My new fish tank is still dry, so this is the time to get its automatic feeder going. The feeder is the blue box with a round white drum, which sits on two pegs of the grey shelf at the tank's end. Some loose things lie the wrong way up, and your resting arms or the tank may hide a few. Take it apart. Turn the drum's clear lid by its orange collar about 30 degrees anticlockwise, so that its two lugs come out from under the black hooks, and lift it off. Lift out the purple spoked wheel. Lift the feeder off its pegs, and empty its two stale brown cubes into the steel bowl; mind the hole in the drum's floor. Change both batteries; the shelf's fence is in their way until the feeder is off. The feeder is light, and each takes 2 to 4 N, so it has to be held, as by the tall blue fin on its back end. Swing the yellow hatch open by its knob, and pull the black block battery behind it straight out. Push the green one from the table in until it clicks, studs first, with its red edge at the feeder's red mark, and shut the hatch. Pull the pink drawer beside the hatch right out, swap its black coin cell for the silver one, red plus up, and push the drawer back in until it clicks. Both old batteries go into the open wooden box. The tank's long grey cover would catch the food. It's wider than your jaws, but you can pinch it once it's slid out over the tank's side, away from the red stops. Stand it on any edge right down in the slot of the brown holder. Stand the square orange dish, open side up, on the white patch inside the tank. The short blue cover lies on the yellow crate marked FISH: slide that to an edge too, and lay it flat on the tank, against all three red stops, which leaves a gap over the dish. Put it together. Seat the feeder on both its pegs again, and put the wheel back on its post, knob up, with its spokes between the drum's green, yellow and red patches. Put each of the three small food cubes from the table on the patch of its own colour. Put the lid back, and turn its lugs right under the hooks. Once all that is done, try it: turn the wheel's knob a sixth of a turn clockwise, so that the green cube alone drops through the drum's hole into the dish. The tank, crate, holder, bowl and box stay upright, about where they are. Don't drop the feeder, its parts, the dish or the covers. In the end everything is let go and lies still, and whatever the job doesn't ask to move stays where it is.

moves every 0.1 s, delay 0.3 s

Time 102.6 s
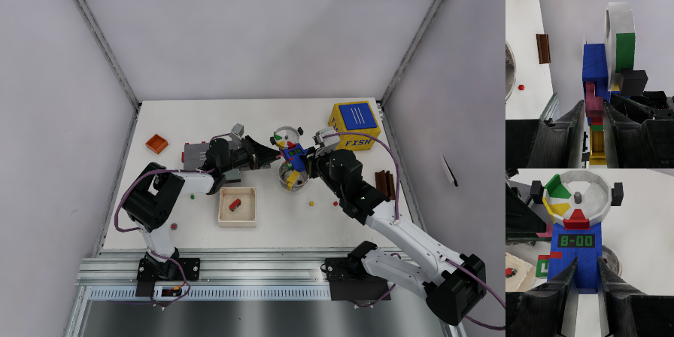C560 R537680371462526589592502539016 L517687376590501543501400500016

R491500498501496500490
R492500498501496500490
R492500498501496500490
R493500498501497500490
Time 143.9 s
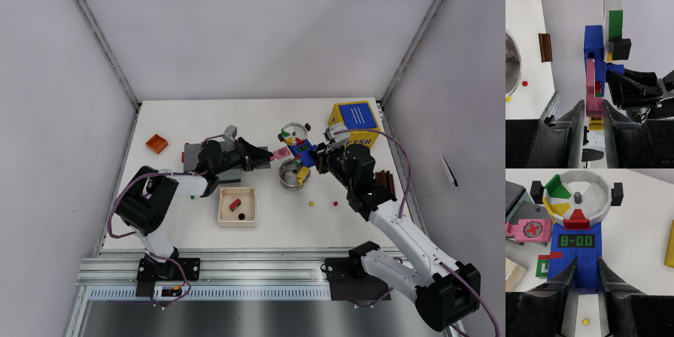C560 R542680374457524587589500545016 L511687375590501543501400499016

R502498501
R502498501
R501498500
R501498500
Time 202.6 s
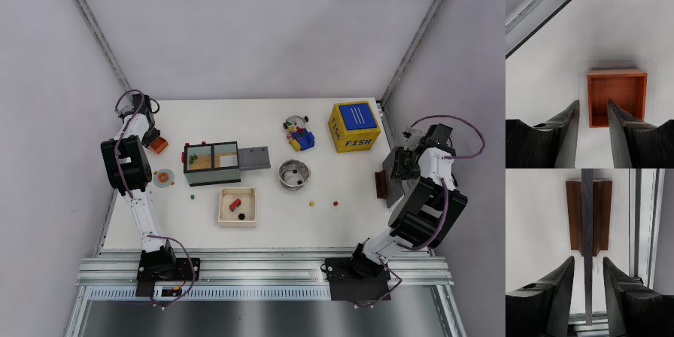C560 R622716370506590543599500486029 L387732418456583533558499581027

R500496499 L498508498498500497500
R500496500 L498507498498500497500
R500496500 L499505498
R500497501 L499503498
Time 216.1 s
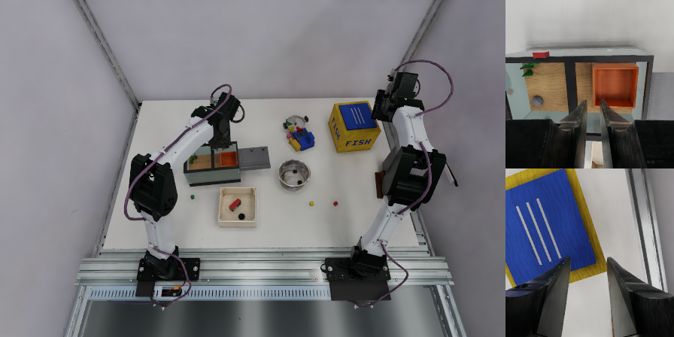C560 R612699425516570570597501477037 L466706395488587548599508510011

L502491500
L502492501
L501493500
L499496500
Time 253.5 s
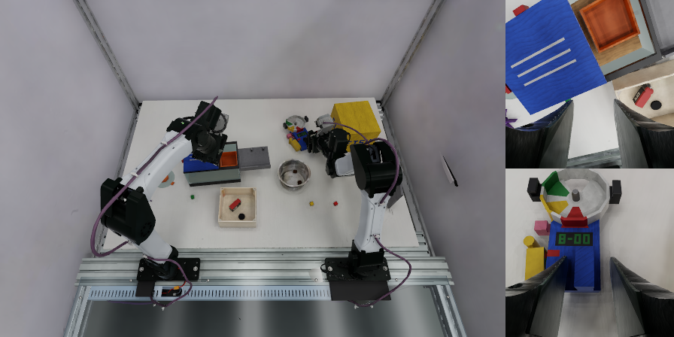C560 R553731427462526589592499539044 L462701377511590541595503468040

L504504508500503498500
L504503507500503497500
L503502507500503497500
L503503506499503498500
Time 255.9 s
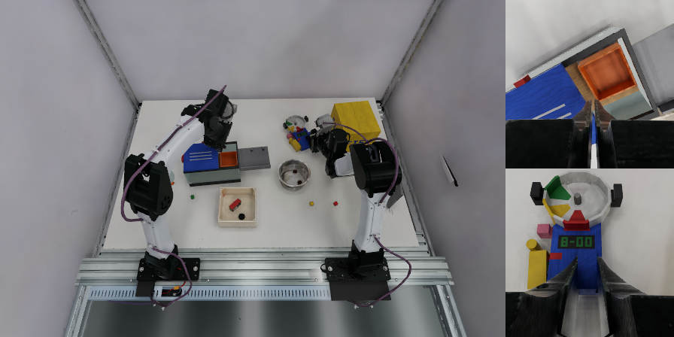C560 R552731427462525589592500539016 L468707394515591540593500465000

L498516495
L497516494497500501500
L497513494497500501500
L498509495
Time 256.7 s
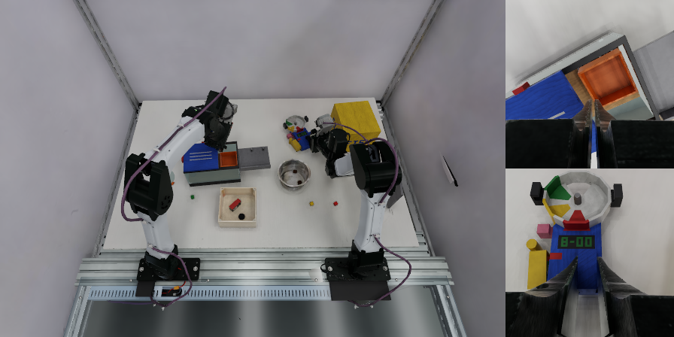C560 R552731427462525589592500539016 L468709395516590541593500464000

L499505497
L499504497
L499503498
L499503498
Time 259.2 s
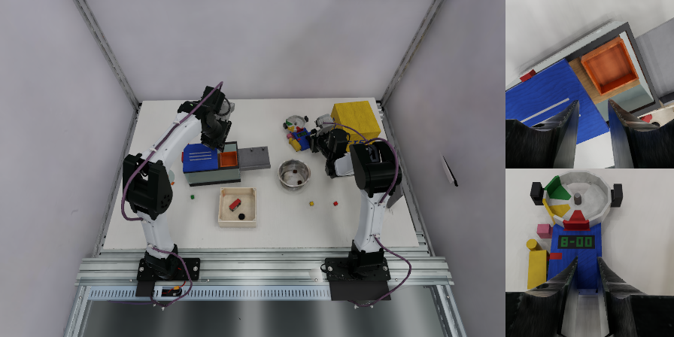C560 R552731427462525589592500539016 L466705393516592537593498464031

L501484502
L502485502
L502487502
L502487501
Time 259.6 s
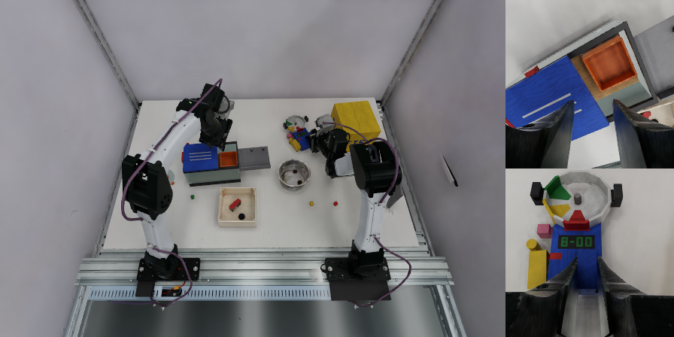C560 R552731427462525589592500539016 L466703393516592537593498464039

L502487501
L502488502
L501491501
L501494500
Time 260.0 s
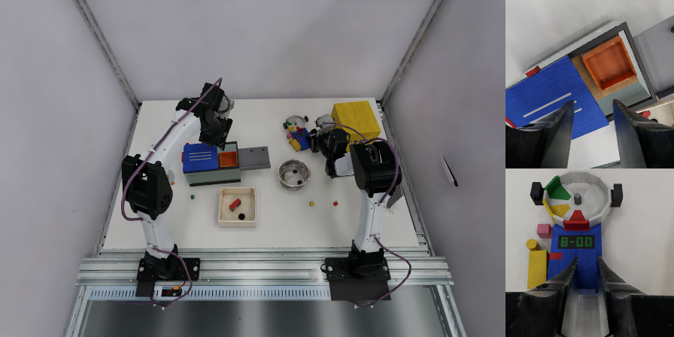C560 R552731427462525589592500539016 L466702393516591537593498464039

L502497498
L502497498
L502497499
L501497499
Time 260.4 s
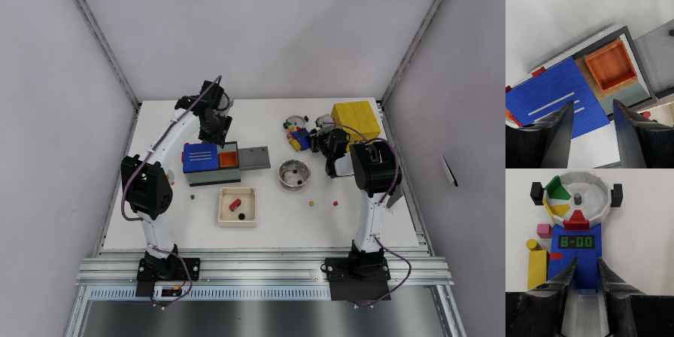C560 R552731427462525589592500539016 L465700394515591539593500464039

L500497500
L500497500
L500497500
hold
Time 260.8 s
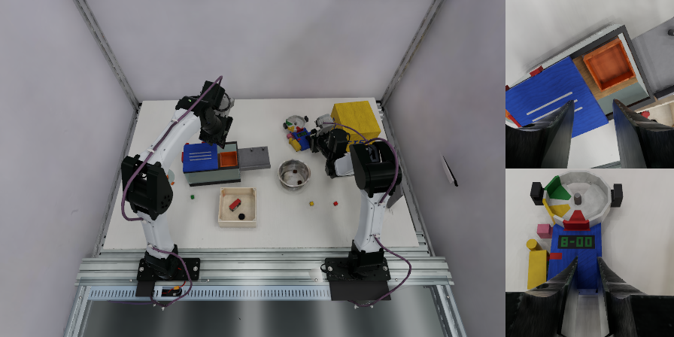C560 R552731427462525589592500539016 L466700394515591539593499464039

hold
hold
hold
R500493500501500500490 L504498504505498499500
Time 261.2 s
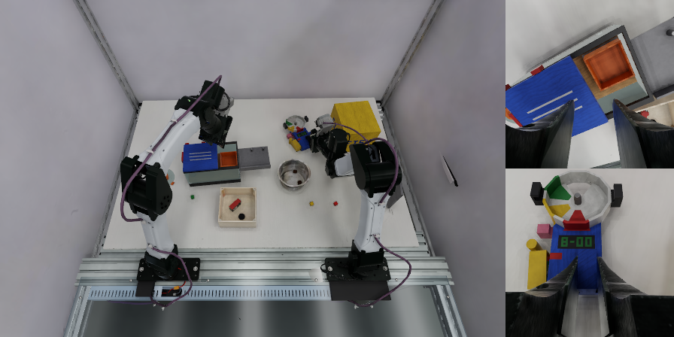C560 R552731427462525589592500539016 L466699394516591539594499465039

R500486501503500500490 L509496507511496498500
R497480500503498500490 L519493503519494496500
R495475498503496500490 L527493499525492494500
R485463492502489500490 L539493490531489492500
R475451487502482501490 L548491486535487490500
R465435482503475501490 L555491482536486488500
R460421480505471502490 L558490480536485487500
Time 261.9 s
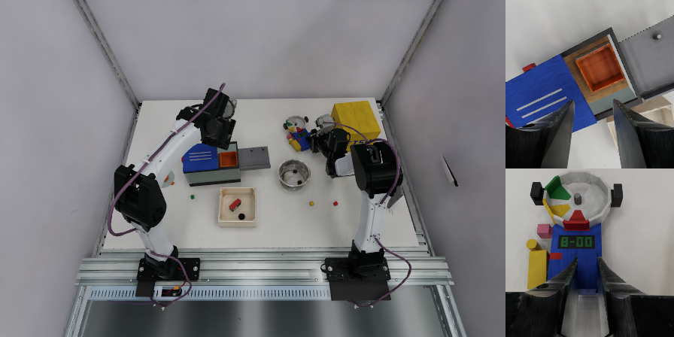C560 R552730425461527588591501540016 L472697389516582555595503469039

R457413480507469503490 L551496484533485486483
R455409482508467503490 L544502486531485487483
R451410479508464503490 L531509492526486489474
R448414473507462503490 L524511495522488490486
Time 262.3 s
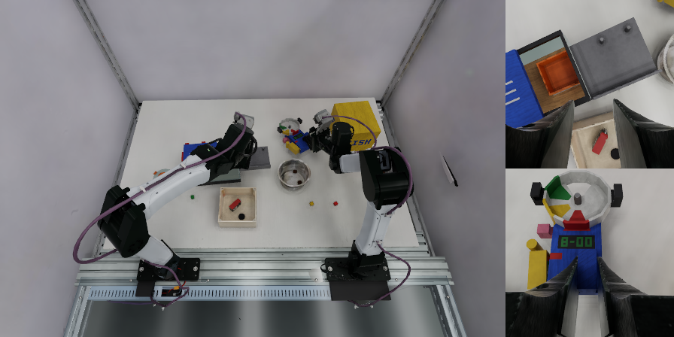C560 R546720419446532578583504555016 L489696377519564575596504472037

R441428464507456503490 L516514503517490492487
R437442456506450503490 L511521507512492496495
R434466452505447503490 L504524513506494499492
R433487450503445503490 L500524514503496501500
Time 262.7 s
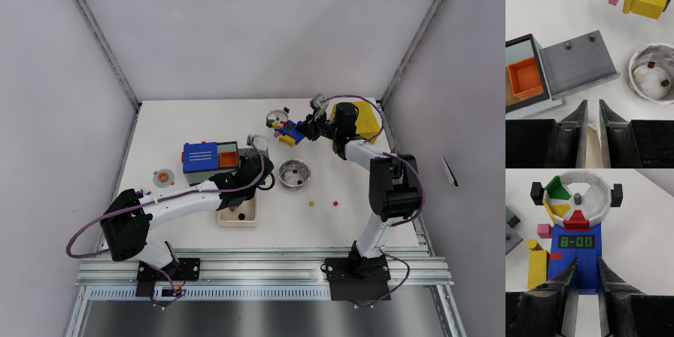C560 R534700415426528561564503577016 L501698370519544588598501478009

R438508457502450503490 L497521513502497502500
R445521462500455502490 L495521511501498503500
R458519473503467503490 L493521509500498504500
R467509484506477505490 L493521507499498505500
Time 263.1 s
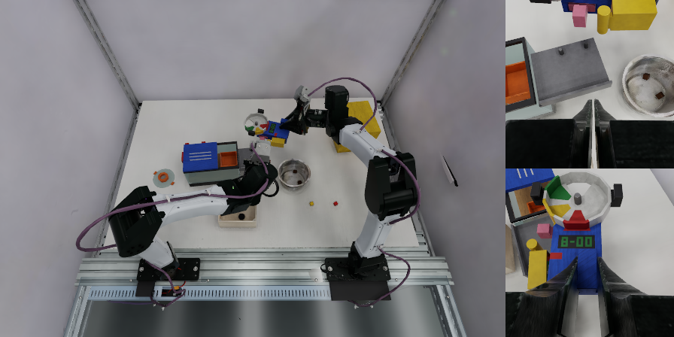C560 R516689405406525524524498597016 L504700372518537591598498482000

R477501488506485506490 L494520505499499506500
R482495492505490507490 L495521504499499506500
R485493493503491507490 L495521504499499506500
R487493493501492507490 L495521504499499506500
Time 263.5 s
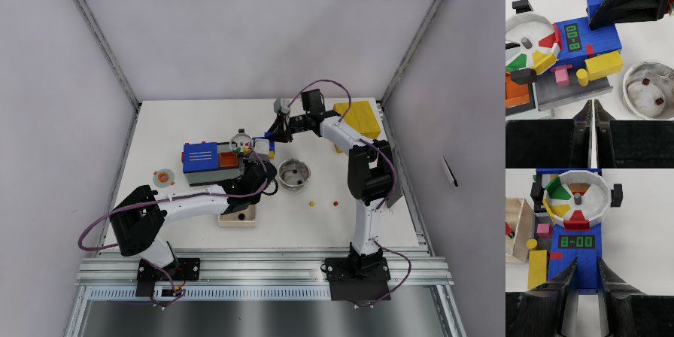C560 R504700400404529498497498600016 L504701374517536592598496483000

R489494492500493507490 L495519504499499505500
R490493492500493506490 L495511503500499503500
R490491492500493506490 L498502502
R490490492500493506490 L500497501
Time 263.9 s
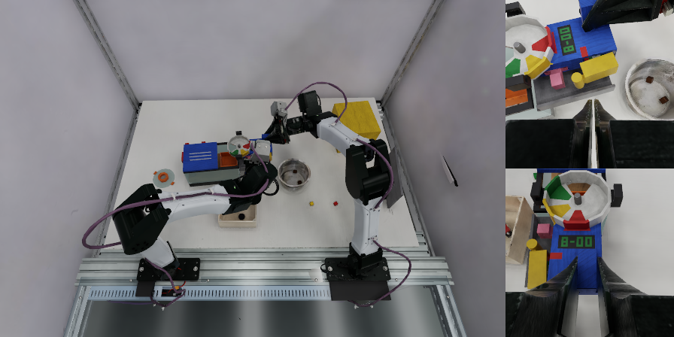C560 R503701399404529496495496600016 L503704374516537591599499483000

R490490492500493506490 L500497500
R491491492500493506490
R492491493500493506490
R494491495500495505490
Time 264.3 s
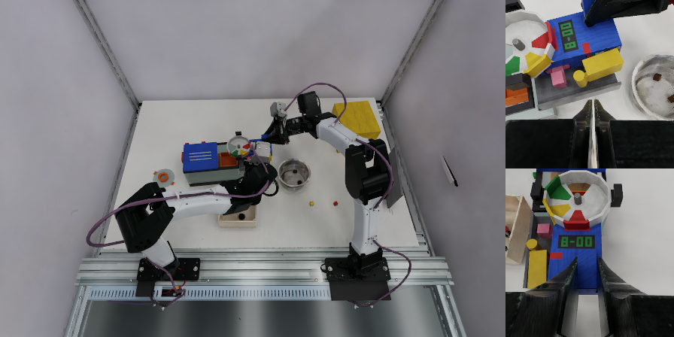C560 R502702399404528496494495600016 L502706375515537592599501484000

R496491498501496504490
R498491499501498503490
R498493499
R500498500
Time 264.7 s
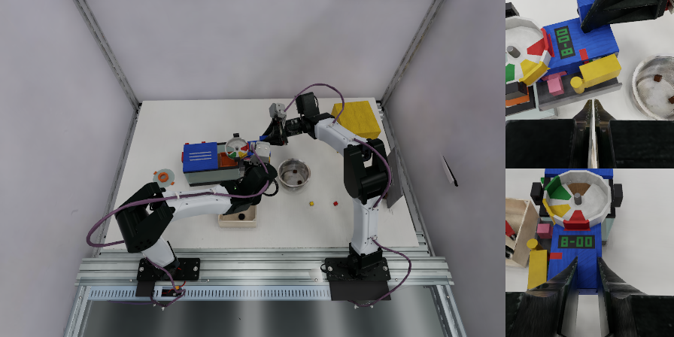C560 R500701397404525491490496599016 L502706375514537592599501484000

hold
hold
hold
R501500500 L500499507501499501500
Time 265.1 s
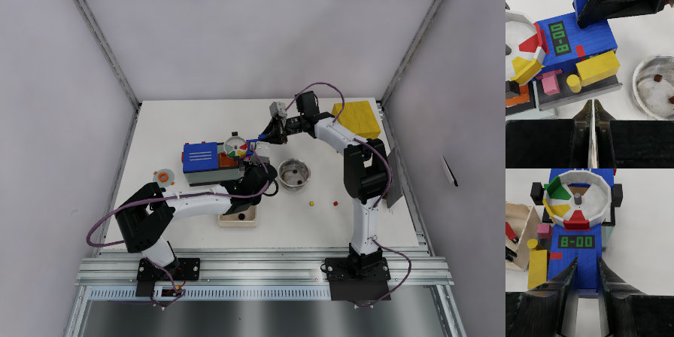C560 R500699397403523490488495599016 L502706375514537592599501484000

R501500500500502499490 L499499514502498501500
R501500499 L500499516
R501501498 L500500517
R501501497 L503499515
R501500498 L505497514
R501498499 L506496514
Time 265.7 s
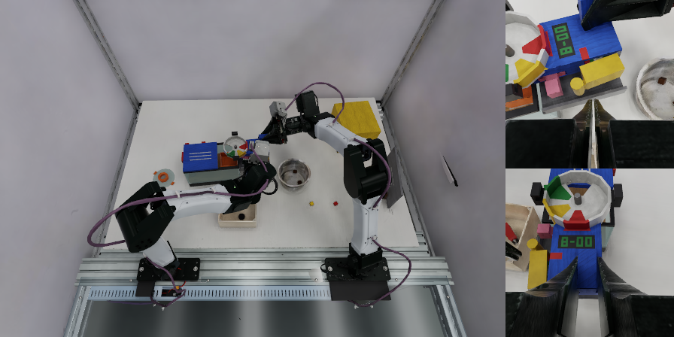C560 R500699397403522490488495599016 L501706377513537592599502486000

R501498499 L506495514
R502498499 L508495512
R502498498 L509494510
R502497499 L510494509
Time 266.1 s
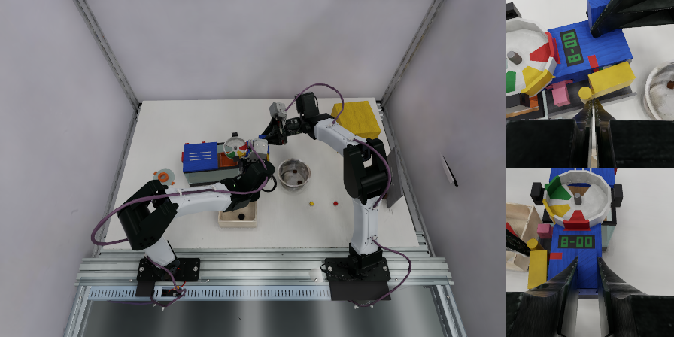C560 R500700397403522490488496599016 L499707379510537592599504487000

R501496499 L510493508
R501496499 L510494503501501499500
R500498499 L510495497
L508497493
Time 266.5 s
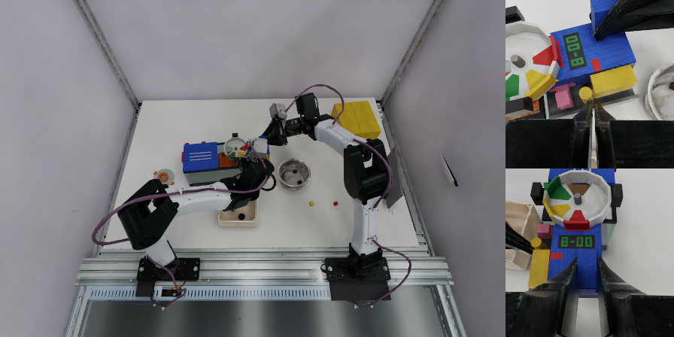C560 R500701397403523491489495599016 L499708380510537592599504487000

L505499493
R500502500 L505499491
R501502500 L503500490
R501502500 L502500489
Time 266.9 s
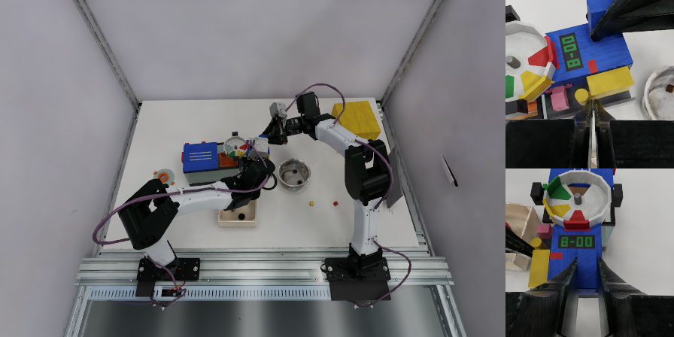C560 R500699397403523491489494599016 L500707380511536593599504487000

L501501490
L500501490
L500501489
L499501490
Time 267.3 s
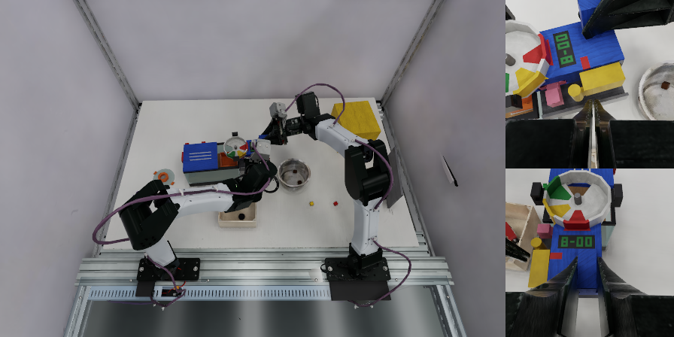C560 R500699397403523491490494599016 L502706378512535593599504486000

L499501491
L497501494
L497500495
L497500495
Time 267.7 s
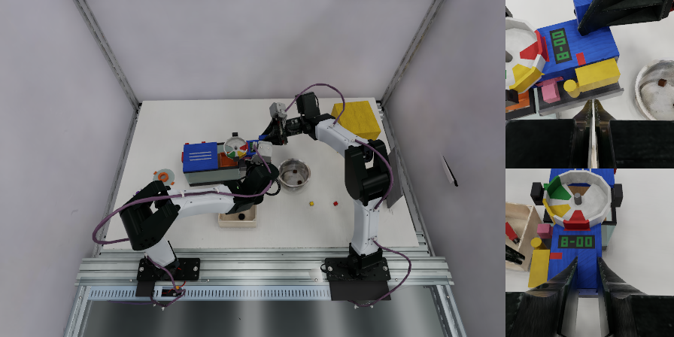C560 R500699397403523491490495599016 L503706377512535593599504486000

L497500495
L498499496
L498500498
hold
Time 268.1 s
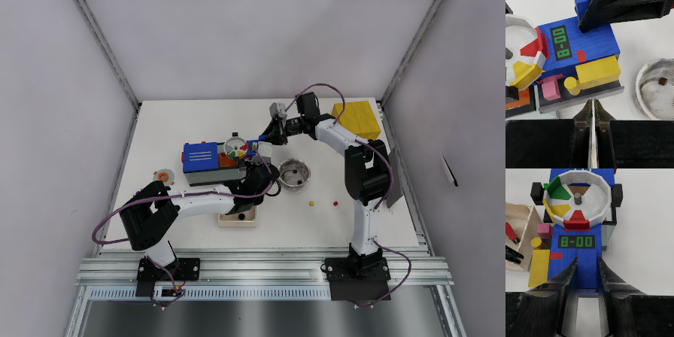C560 R500699397403523491490495599016 L502707376511536593599504486000

hold
hold
hold
hold
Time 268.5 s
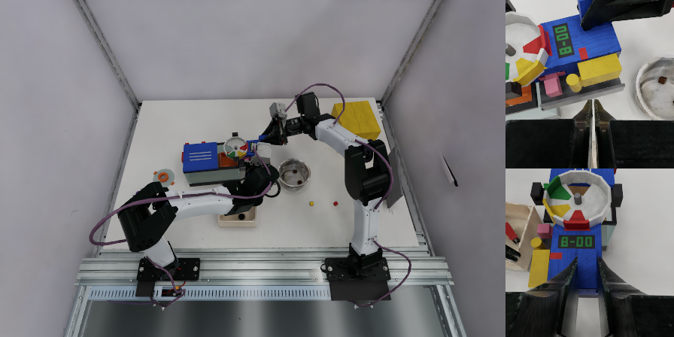C560 R500699397403523491490495599016 L502706375511536593599504487000

R499503501499500500490
R499505502
R498507502498500500490
R498509503
R498511503497500500490
R498512503497500499490
R498511503497500500490
R498508503
R498506503
R498506503
R498505503
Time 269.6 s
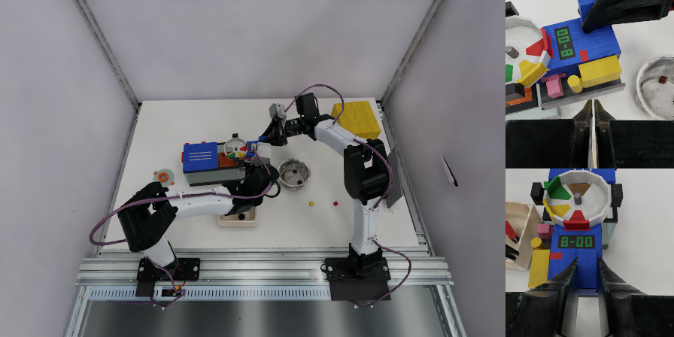C560 R500701397403524491490496599016 L502706375511536593599504487000

R498504503
R498501502
R499497502
R499497501
R499497500
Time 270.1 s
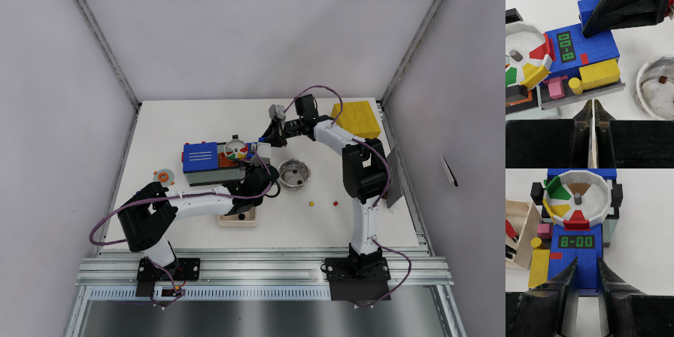C560 R500703397403524490490499599016 L502706375511536593599504487000

hold
hold
hold
R500501499
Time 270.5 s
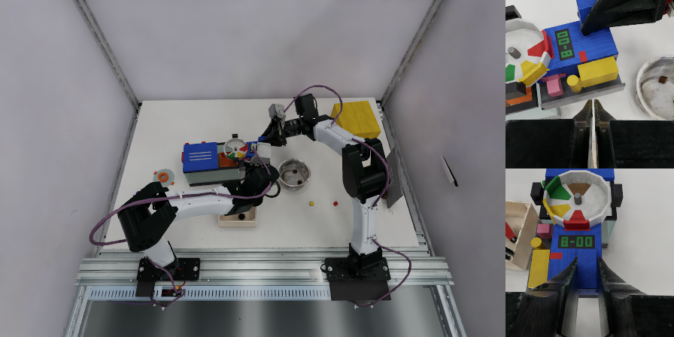C560 R500703398403524491490498599016 L502706375511536593599504487000

R499502499499500500490
R499504499
R499506499
R499509499498500499490
R500512498497500499490
R500514498496500498490
R500514498496500498490
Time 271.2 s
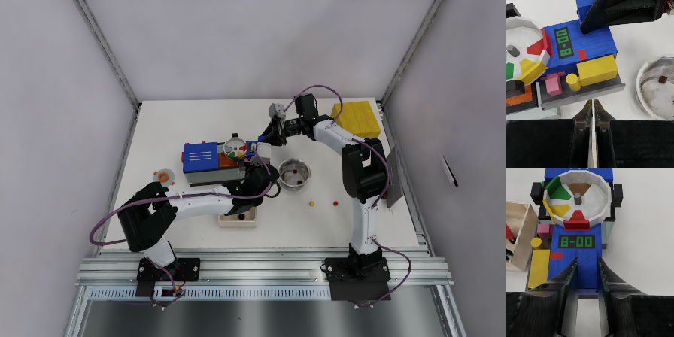C560 R499702398403523491490497599016 L502706375511536593599504487000

R500513498497500498490
R500513498497500498490
R500512499497500498490
R500511499
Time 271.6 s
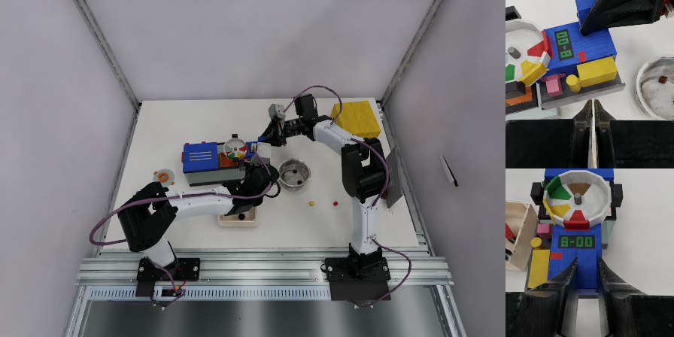C560 R499703398403523490490499599016 L502706375511536593599504487000

R500509499
R500509499
R500509499
R500509499
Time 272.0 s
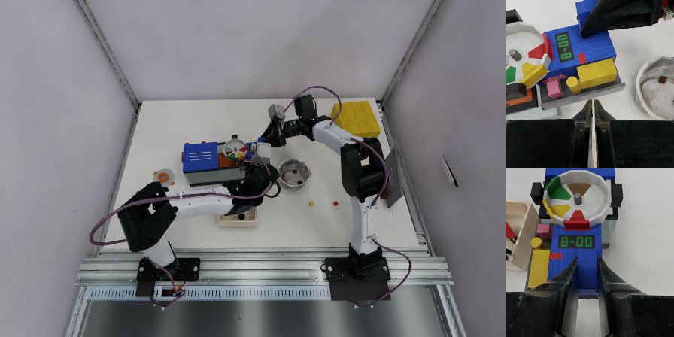C560 R499704398403523490490500599016 L502706375511536593599504487000

R500504499
R501502499
R501502499
R501502499
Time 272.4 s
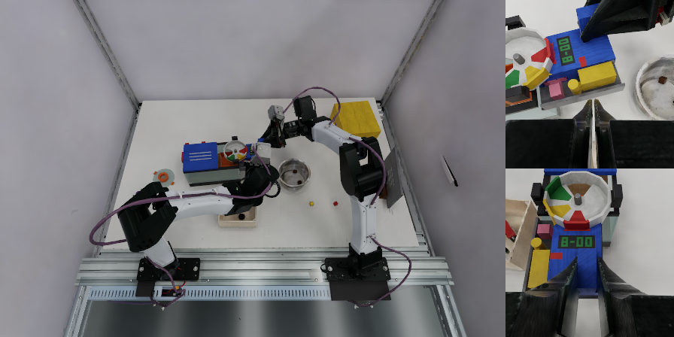C560 R499706398403523489489501599016 L502706375511536593599503487000

R501502499
R501502499
R501502499
R501502499
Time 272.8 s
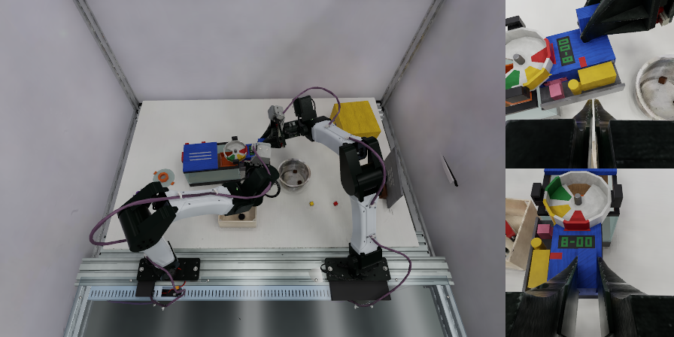C560 R499706398403523489489501599016 L502706375511536593599503487000

hold
hold
hold
R501502499500501499514
R501501499500501499506
R501502499500501499505
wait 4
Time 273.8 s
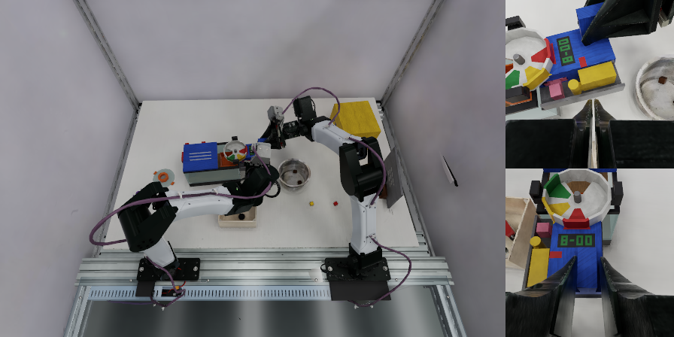C560 R499707398404524490490501599022 L502706375511536593599503487000

R500499499499500500520
R500499500499500500520
R500499500499500500515
hold
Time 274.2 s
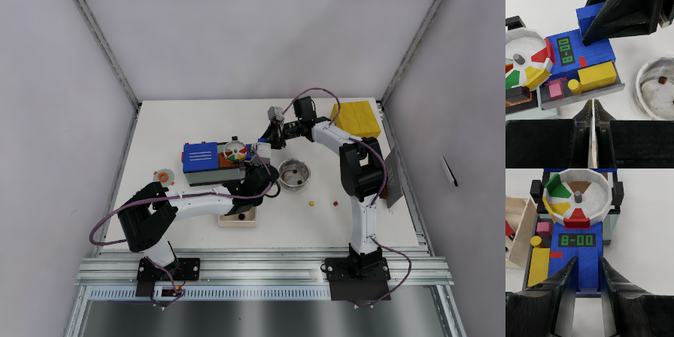C560 R499707398404524490490500599024 L502706375511536593599503487000

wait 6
L491502495498502500500
L481505491496503501500
R504492498498500500500 L462505482493504501500
R509484495497500499500 L447497478493504500500
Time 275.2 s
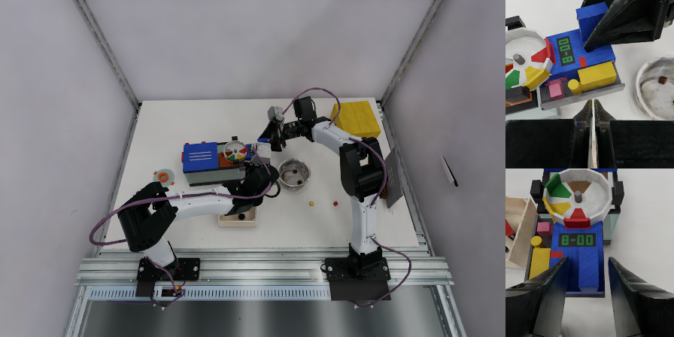C560 R499707397404524490490501599041 L502707375511536593599504487000

R513472498 L433494473491504501500
R516461503502501500500 L428498469490505502500
R522454501503507498500 L427505466488507504514
R528452499505514496500 L427512463486509506506
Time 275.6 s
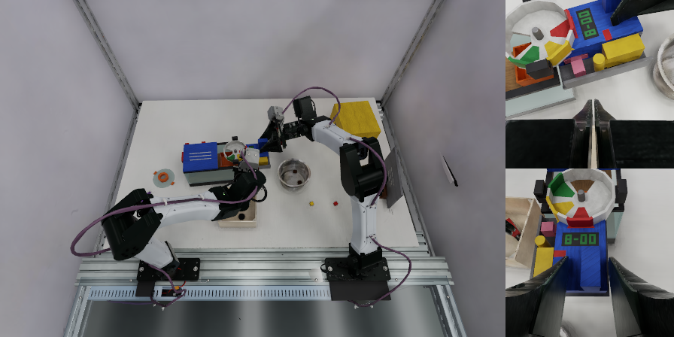C560 R500707396404526489490505599041 L490710370513542590599504484000

R540453485501527490500 L430513464485511506507
R548457472496537486500 L433514465485514505500
R555463466494544483500 L436515471486515505507
R557466468494548483500 L438517474487517505506
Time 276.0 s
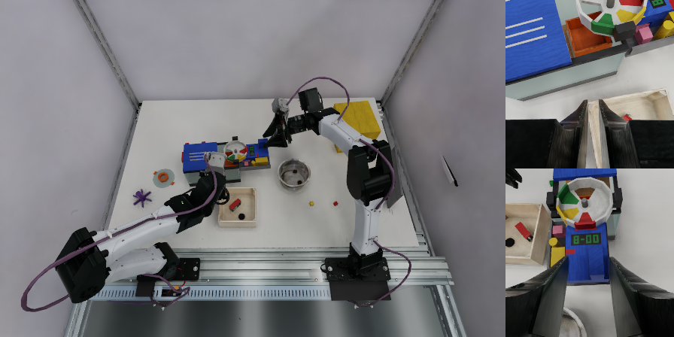C560 R505696395405530495497508600041 L466707362516547587598500482006

R558487471494550484500 L440518482488517506509
R557510470491550484500 L441518488489517506506
R552540474491546486500 L441518494489517505511
R545555479492542487500 L440514502490517504508
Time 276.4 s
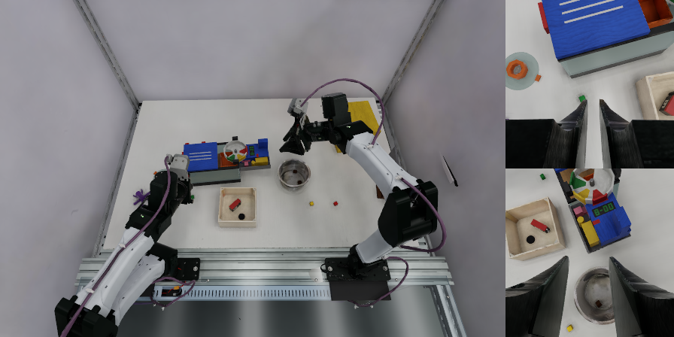C560 R522680378417545532540508591041 L436707357512554583599501485012

R542568483494539488495 L439506509492517503515
R539567488497537489495 L437502514494517503510
R536561491501535491495 L443499515497515504513
R534556493503534492500 L449497515499513504507
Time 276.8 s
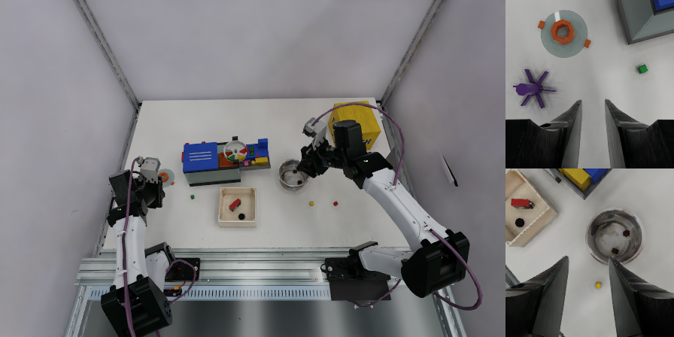C560 R537696364442564551572510568041 L410717354509569571599501486025

R527548498505530495500 L467500514502510504506
R520542501505526496500 L481504514503508502500
R510530510507518499500 L496507511503507500500
R502522517508512501500 L500505511504505499500
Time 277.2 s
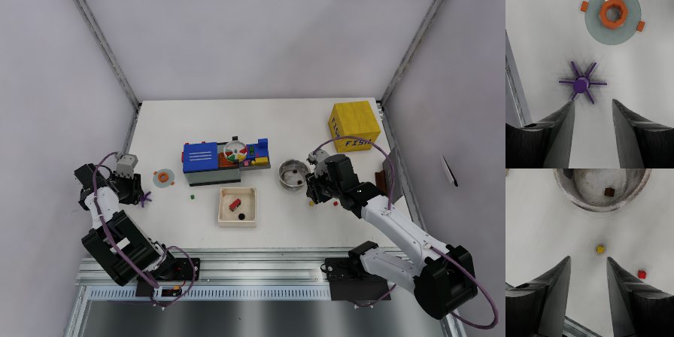C560 R547719353467575557589504546036 L391721358512575565598503479038

R499514520508507502500 L504503509504504499500
R497510520508505502500 L506503507504504498500
R497505518508503502500 L507502504503504497500
R498504516507503502500 L508501503502504496500
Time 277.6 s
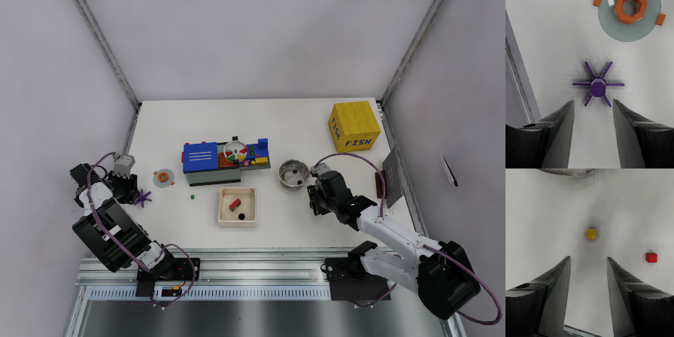C560 R550729351476577559594502535036 L388725359512576564597503477038

R499501514506503501500 L508499503502503496500
R499500513506503501500 L508498503502503497500
R500498513506503501500 L508498503503503497500
R500498513506503501500 L508498503503503497500
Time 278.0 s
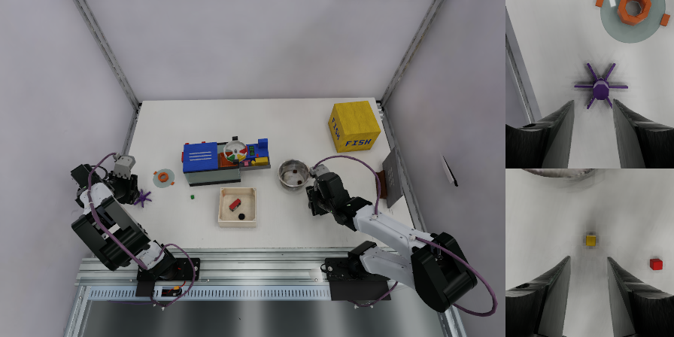C560 R550733352477577560594502534036 L388726359512576564597504477038

R500498512506502501500 L507498503502503497500
R500498512506502501500 L505498502502502498500
R500498511506502501500 L504499501
R499497510505502501500 L502499501
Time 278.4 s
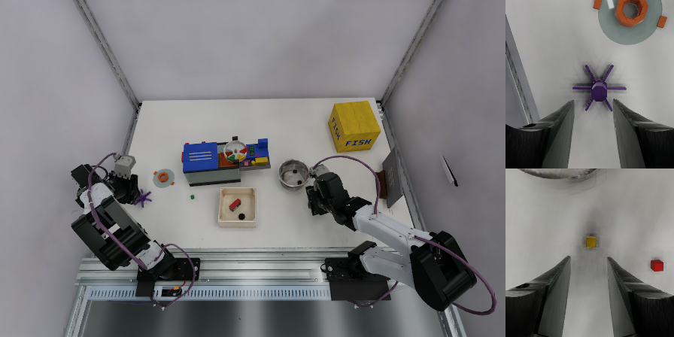C560 R549733352477577560594502534036 L389726360514575565597503476038

R499496508504501501500 L501500500
R499496505
R499498502
hold
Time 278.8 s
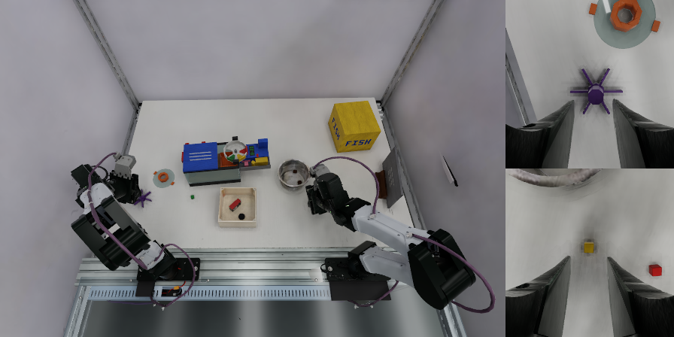C560 R550733354477574563595501533036 L390725360516574566597502474038

hold
hold
hold
L499505502
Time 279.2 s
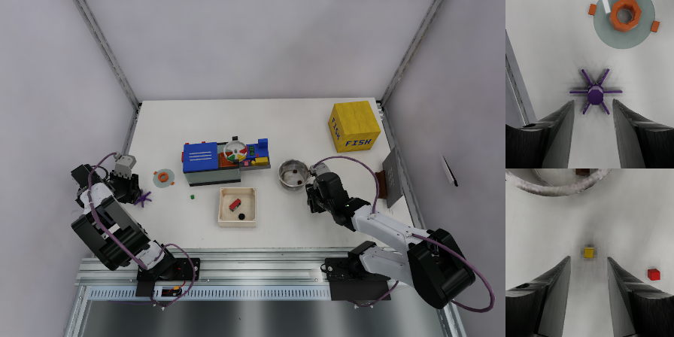C560 R549732355477573564595501532036 L390725360516574566597502474038

L499509505500500501500
L498512506501500502500
L498513506
L497511504
L497509504500498501500
L496507504
